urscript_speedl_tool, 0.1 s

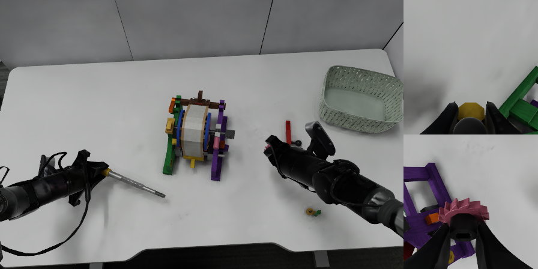R 153 734 296, -32 77 54, 60 61 -51, 20. L -270 804 286, 47 70 53, 31 -70 65, 20. Camera 861, -2 90 43, 100 2 0

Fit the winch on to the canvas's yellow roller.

speedl(in_tool([0.023, 0.085, -0.079, -0.47, -0.30, 1.02]), a=5) # right
rq_move(255) # right
speedl(in_tool([0.000, 0.000, 0.000, 0.00, 0.00, 0.00]), a=5) # left
rq_move(255) # left
